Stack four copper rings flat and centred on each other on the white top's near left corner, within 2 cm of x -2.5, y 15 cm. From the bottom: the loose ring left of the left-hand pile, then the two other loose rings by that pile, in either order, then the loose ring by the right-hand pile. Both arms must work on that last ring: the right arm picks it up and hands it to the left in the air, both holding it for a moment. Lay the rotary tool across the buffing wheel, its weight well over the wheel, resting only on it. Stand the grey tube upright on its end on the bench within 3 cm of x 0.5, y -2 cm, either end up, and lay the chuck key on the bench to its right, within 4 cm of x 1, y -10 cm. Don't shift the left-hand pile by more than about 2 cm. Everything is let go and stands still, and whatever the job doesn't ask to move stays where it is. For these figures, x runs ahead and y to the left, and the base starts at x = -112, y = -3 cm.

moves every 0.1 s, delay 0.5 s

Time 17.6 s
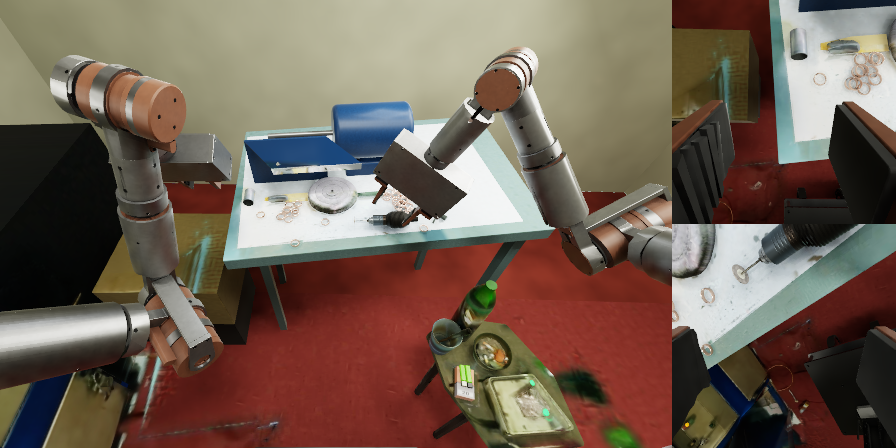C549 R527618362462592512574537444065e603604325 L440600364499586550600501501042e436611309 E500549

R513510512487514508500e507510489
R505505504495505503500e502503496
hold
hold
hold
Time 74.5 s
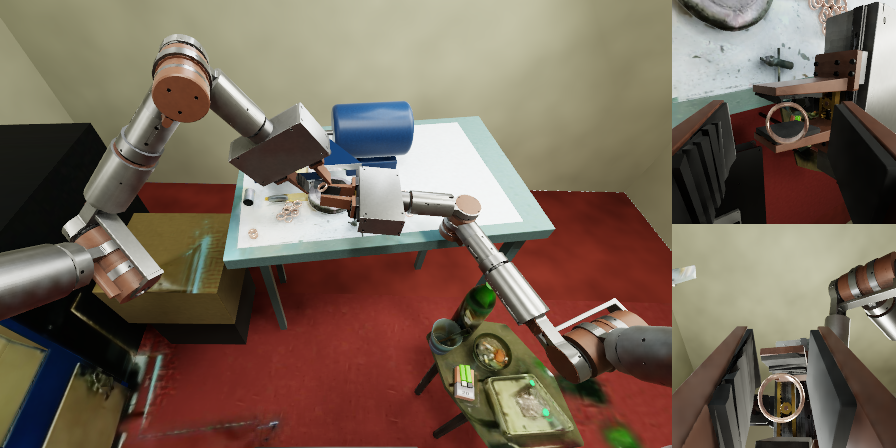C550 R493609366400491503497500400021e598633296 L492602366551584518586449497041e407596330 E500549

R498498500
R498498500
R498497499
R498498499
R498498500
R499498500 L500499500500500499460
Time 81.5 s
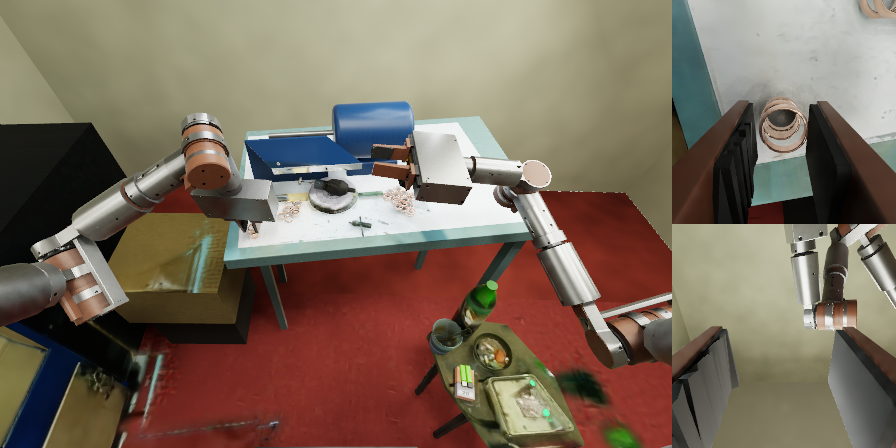C550 R517588366400491504496501400040e615631300 L453638368502598520600500491021e391605327 E500549

L498502499
L499503500
L500503500
L500503500
L500504500
L500502500500500500524
L500500500500500500524
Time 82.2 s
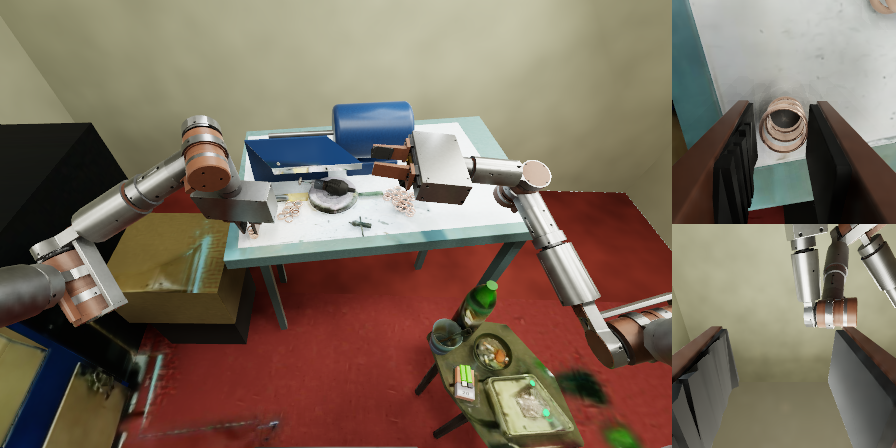C550 R517588366400491504496501400040e615631300 L453639368502598520600500491021e390605326 E500549

L500499500500500500512
hold
hold
hold
L500480500
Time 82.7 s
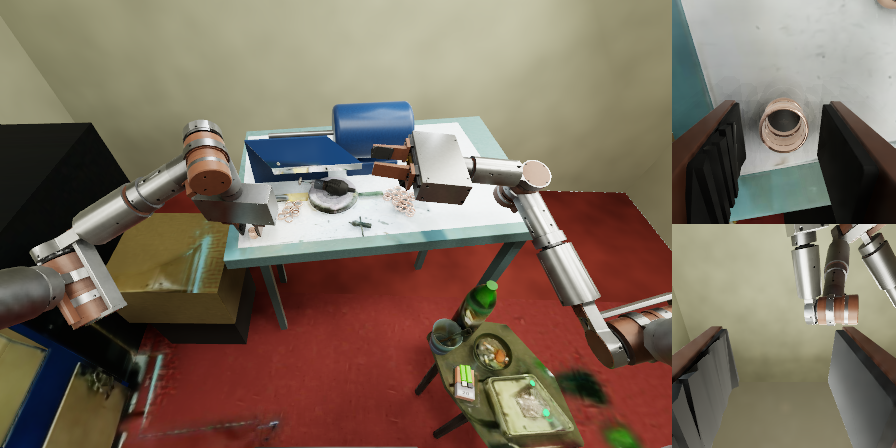C550 R517588366400491504496501400040e615631300 L453641368502598520600500491038e390606326 E500549

L500460500
L501472502
L501493501
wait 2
L500501503501499500500e500501499
L499506512505497499500e499507496
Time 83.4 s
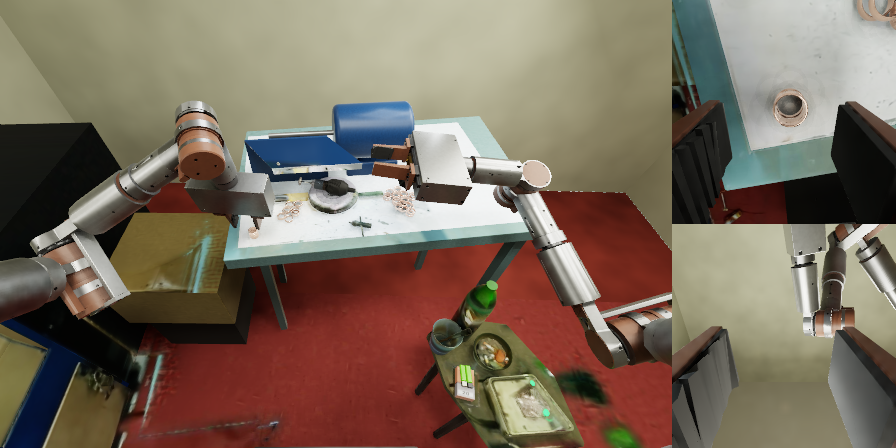C550 R517588366400491504496501400040e615631300 L452632368501598520600501491044e391603328 E500549

L498511522510495498500e497514491
L495514528513494499500e496519488
L493514531516494499500e495521485
L491512531517495500500e494522483
L488509527516496501500e494521483
L489505522515497501500e494518484
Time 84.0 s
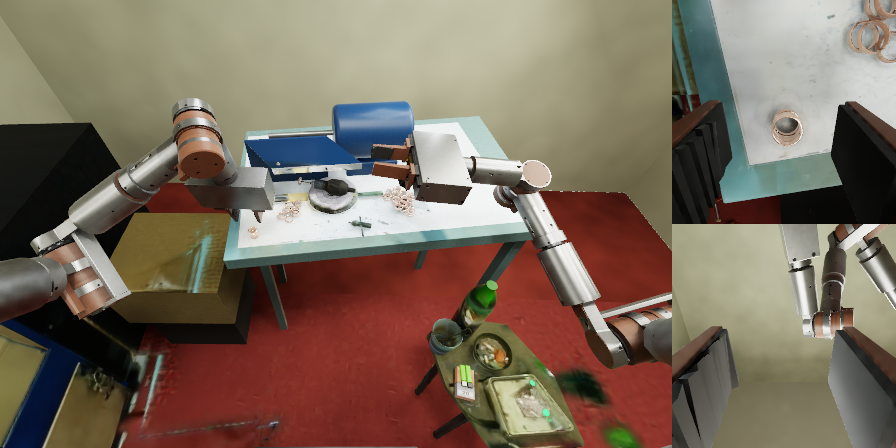C550 R517588366400491504496501400040e615631300 L452632372502597526600499495044e391604327 E500549

L492503516512498502500e496514487
L495502508507499502500e498508492
L498501502e499503497
hold
hold
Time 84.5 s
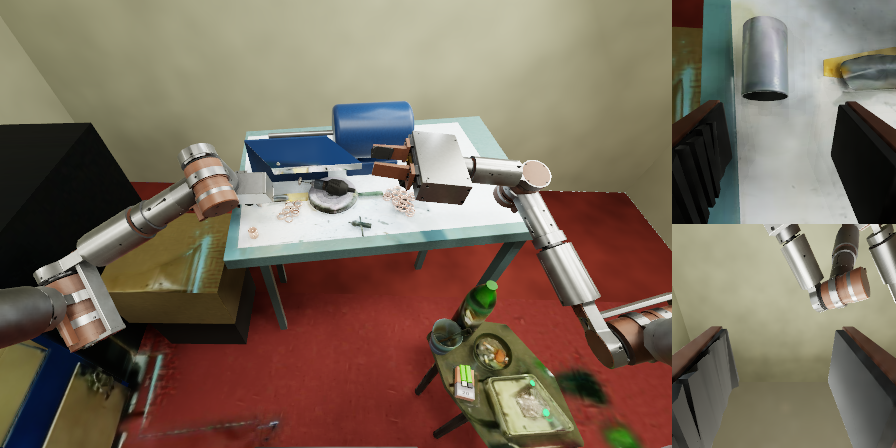C550 R517588366400491504496501400040e615631300 L448637389499584555600499504044e389614320 E500549

hold
hold
L499503505
L498507509500502500500
L498507511
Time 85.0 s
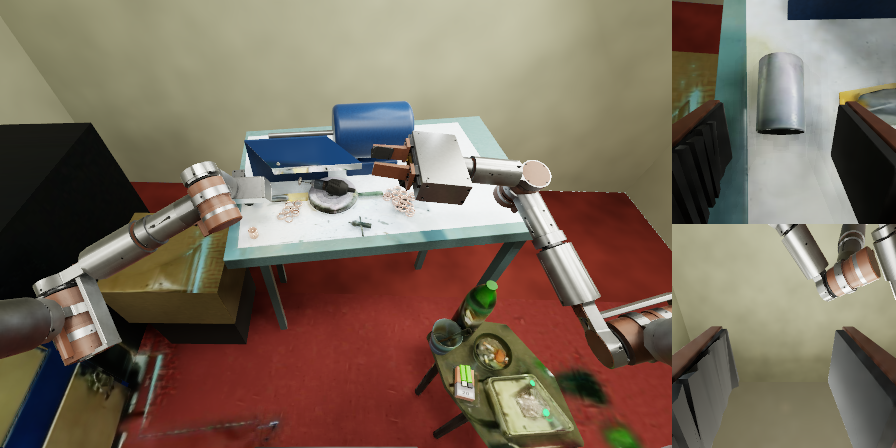C550 R517588366400491504496501400040e615631300 L446638392497578562600500505044e388618316 E500549

L498506511
L499503506
L500501503
L500501503
L500501502500500500460
L500500501500500500460
L500499500500500500474
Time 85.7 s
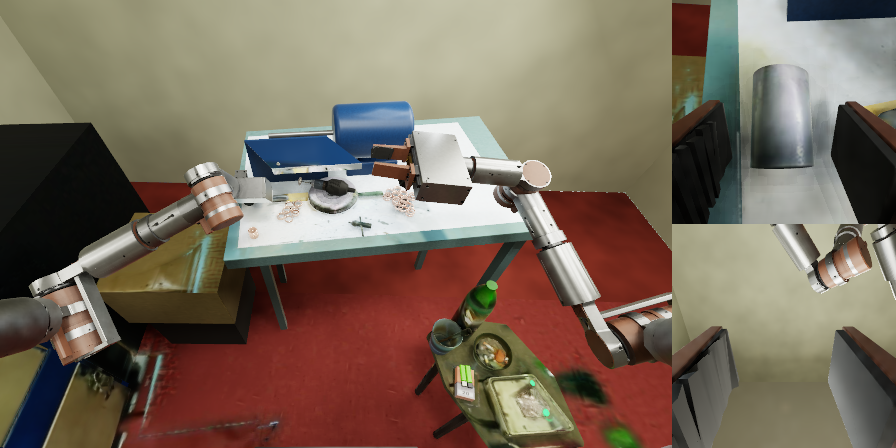C550 R517588366400491504496501400040e615631300 L446642397498578562600500503044e387618316 E500549

L500499500500500500474
L500500500500500500474
L501488480
L502477461
L503486476
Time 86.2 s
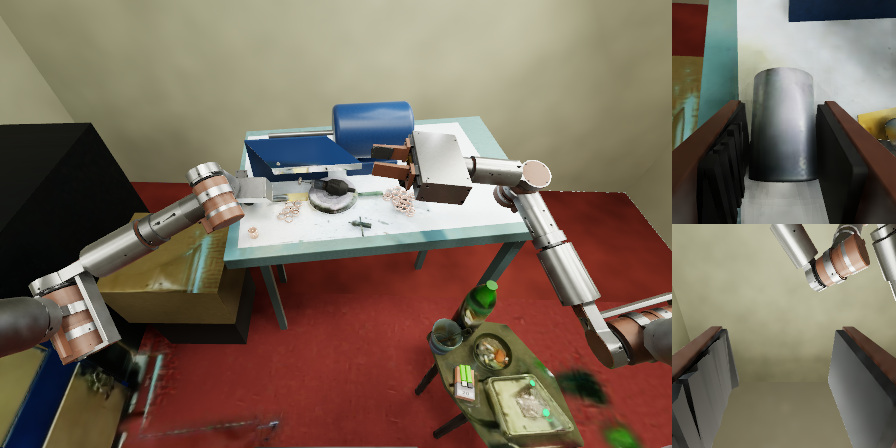C550 R517588366400491504496501400040e615631300 L446643397498579562600501503027e387618317 E500549

L502498495
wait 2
L509489494498496495490e509497503
L529465481494490485490e529489511
L542448471492488479490e542481515
L534455475494492484490e534483512
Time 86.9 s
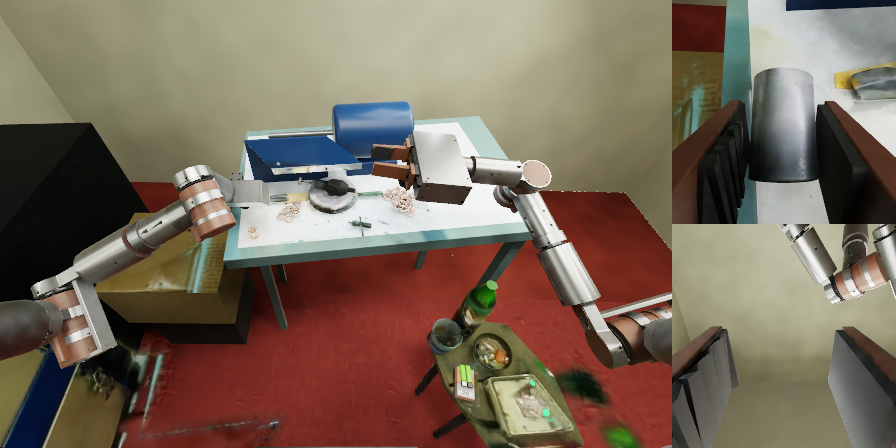C550 R517588366400491504496501400040e615631300 L446636388498578562600501503027e388618316 E500549

L514480490498498494490e515492505
L503495499
hold
hold
hold
L501502500499499499490e501500499
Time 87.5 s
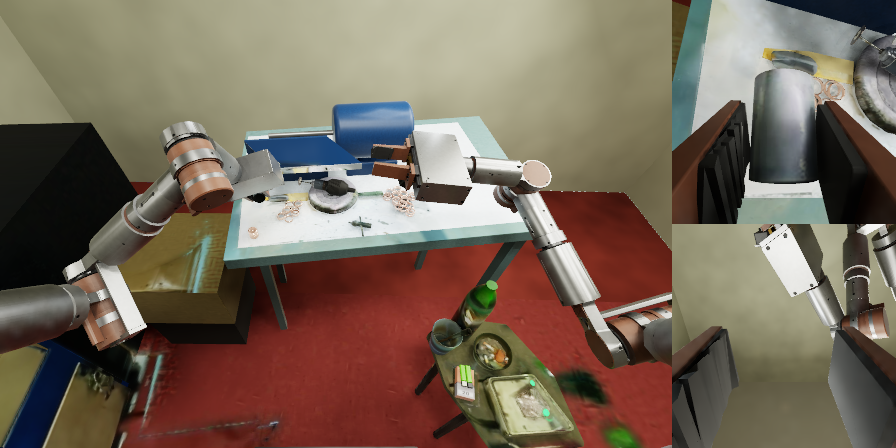C550 R517588366400491504496501400040e615631300 L460619378509584554596478519027e401613321 E500549

L505506499497497495490e501502498
L511510498494494490490e501505496
L516515497491491486490e502507493
L519518496489488482490e502509491
L522520494486485479490e502511489
L524521493483483478490e503512488
L526520492481482477490e503512487
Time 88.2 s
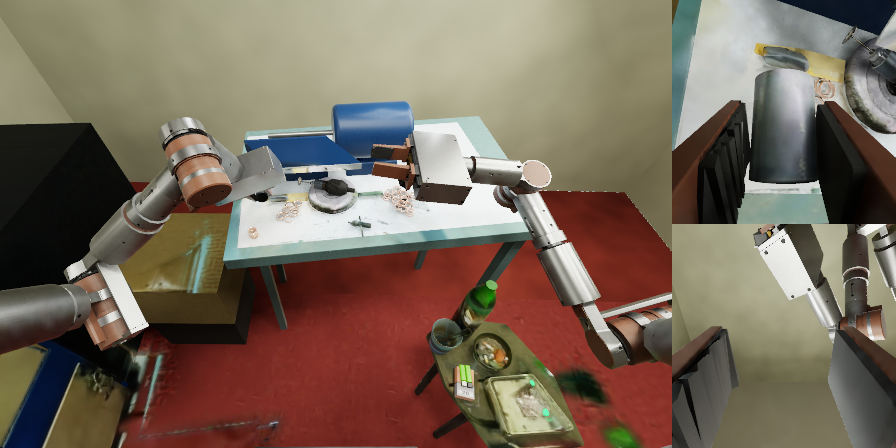C550 R517588366400491504496501400040e615631300 L461620378512585552593473523027e401614320 E500549

L527519492479480475490e503513486
L527516492477479475490e503513485
L525513493476479476490e503512485
L522509495476479477490e503512485
L519507496476480479490e503511486
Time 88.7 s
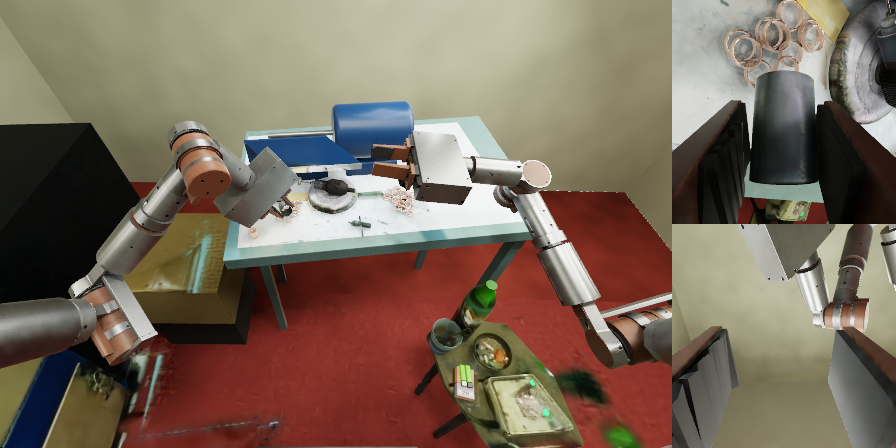C550 R517588366400491504496501400040e615631300 L474631375534587535567451556027e403619315 E500549

L516505498477482481490e503509487
L513503499480484484490e503508489
L510501500483487487490e502506491
L506501501487491491490e502504494
L503500501493495495490e502502496
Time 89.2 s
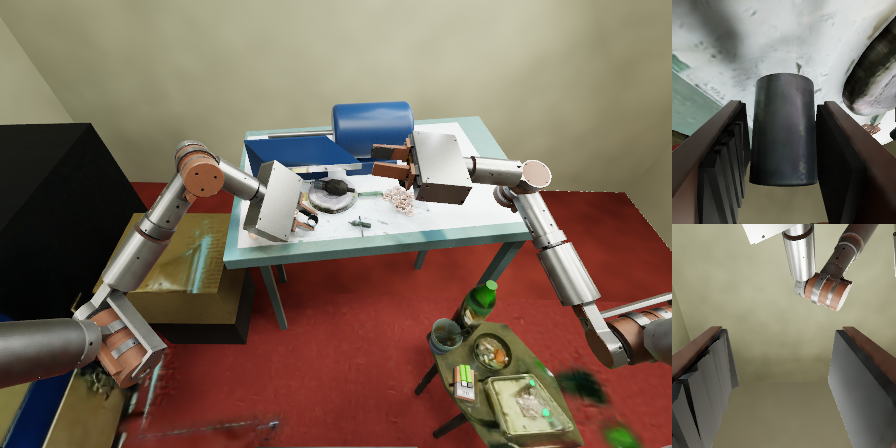C550 R517588366400491504496501400040e616631300 L488638371563576518514467593027e404626307 E500549

L501499500498498498490e501501498
hold
hold
hold
hold
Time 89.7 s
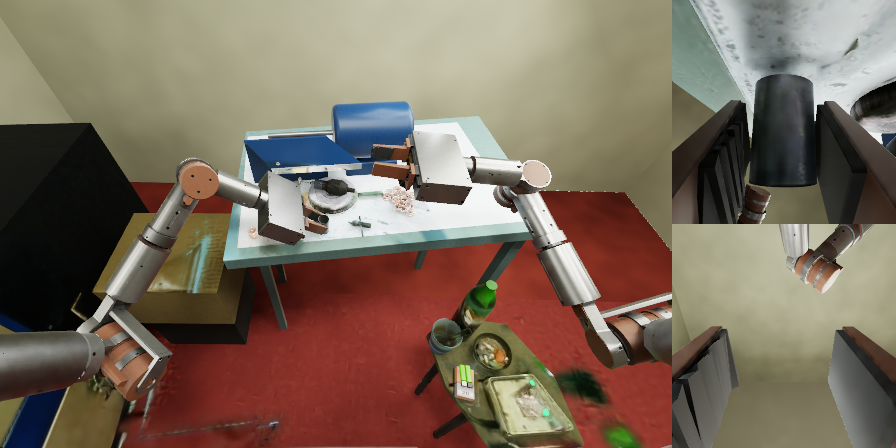C550 R517588366400491504496501400040e616631300 L494639371577563513485498599027e405630302 E500549

L500501500
L500503500
L500503500
L500503500e492499503
L500503500e491499503
L499502500
L500501500
L500503500
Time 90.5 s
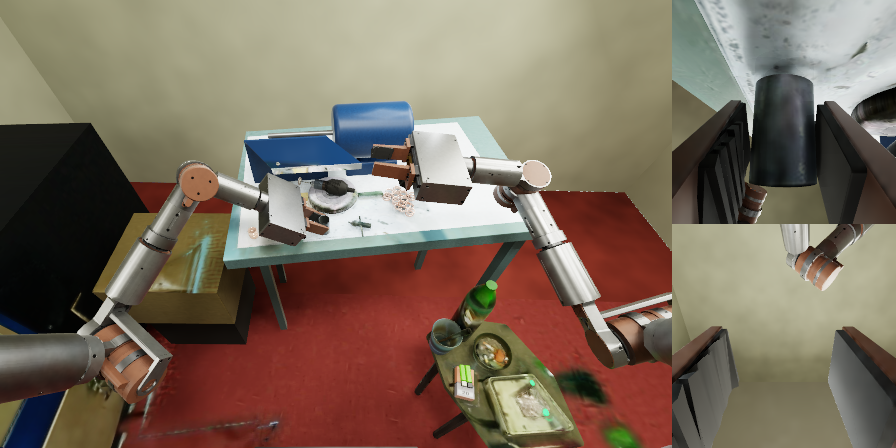C550 R517588366400491504496501400040e616631300 L494640371577562513484500599027e405630301 E500549

L500503500
L500500500
L500500500
hold
hold
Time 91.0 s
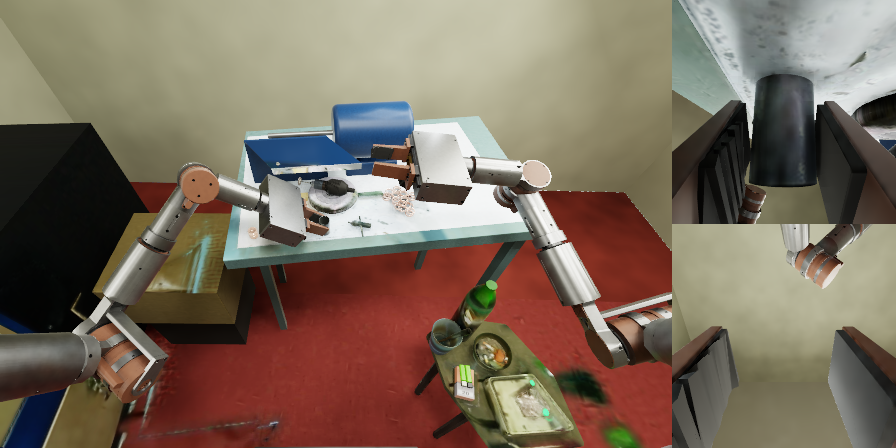C550 R517588366400491504496501400040e615631300 L494640372577562514483499599027e403630301 E500549

L500500500500500500518
L500500500500500500518
L500501500500500500509
hold
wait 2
L484482497
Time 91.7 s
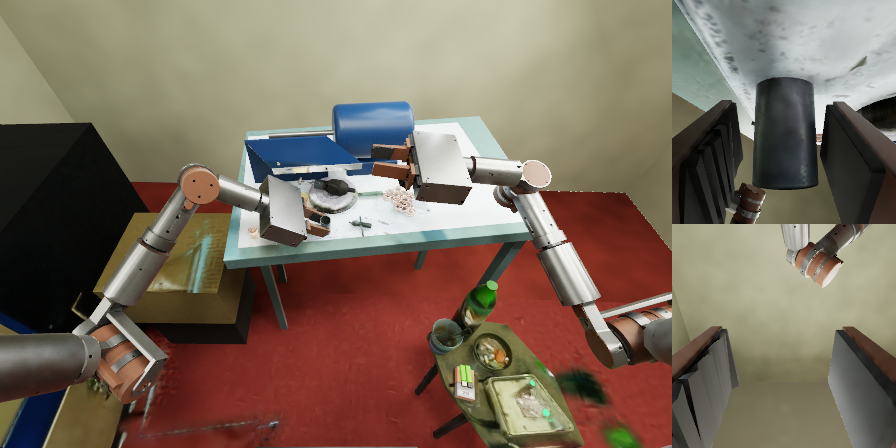C550 R517588366400491504496501400040e616631300 L494641372578562513483500599040e403630301 E500549

L467465495
L462461496
L463460496
L479477499e497496505
L495494501e506500499
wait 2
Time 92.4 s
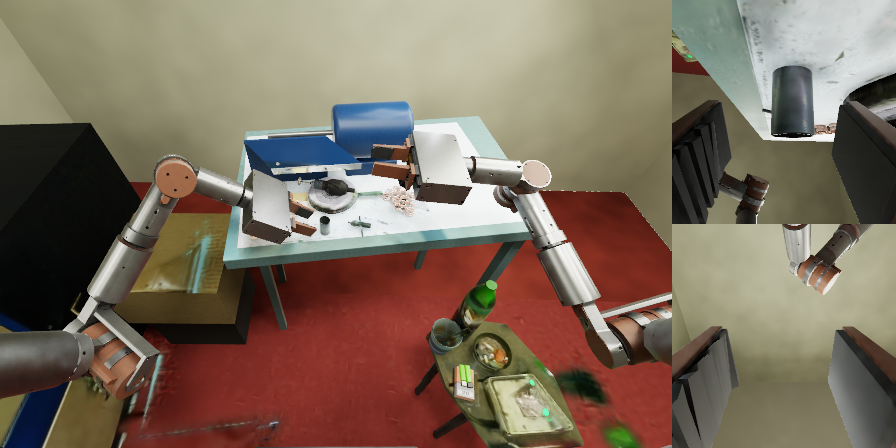C550 R517588366400491504496501400040e615631300 L485633369577562512484501599045e399630302 E500549

hold
hold
hold
hold
hold
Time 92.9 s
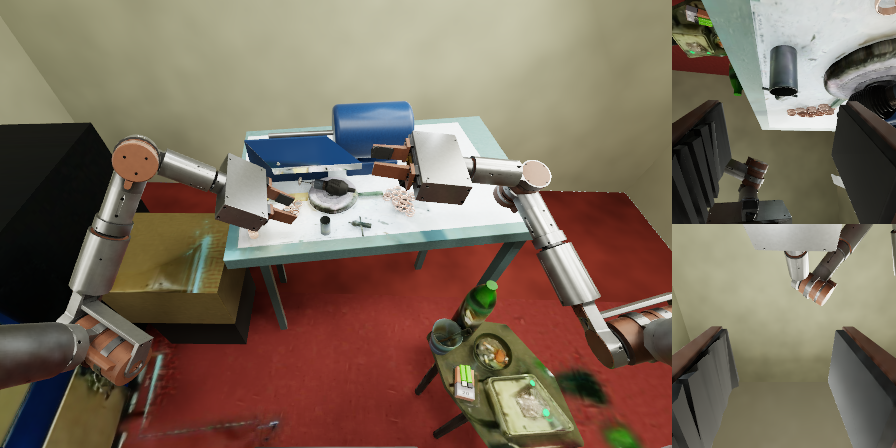C550 R517588366400491504496501400040e616631300 L477624369577562513483500599045e396628305 E500549

hold
hold
hold
hold
hold
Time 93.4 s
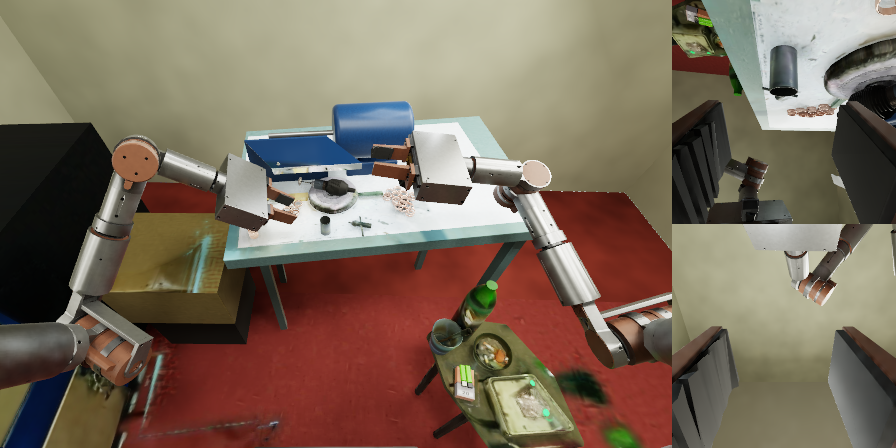C550 R517588366400491504496501400040e616631300 L477624369577562513483500599045e396628305 E500549

hold
hold
hold
hold
hold
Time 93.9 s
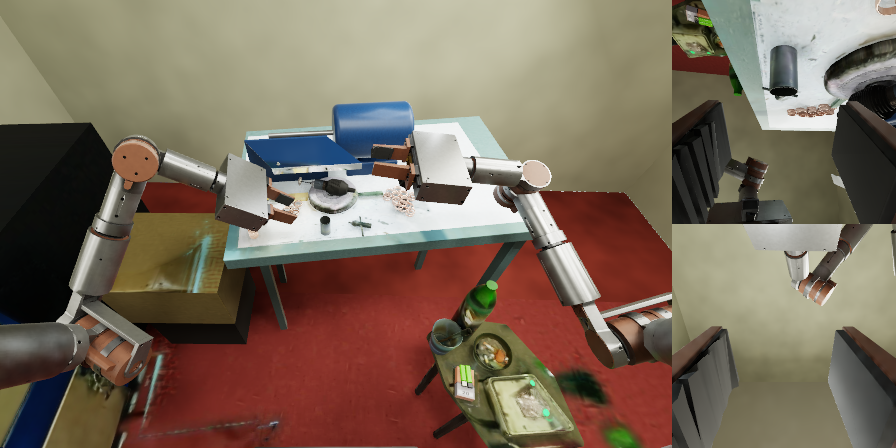C550 R517588366400491504496501400040e616631300 L477624369577562513483500599045e396628305 E500549

done
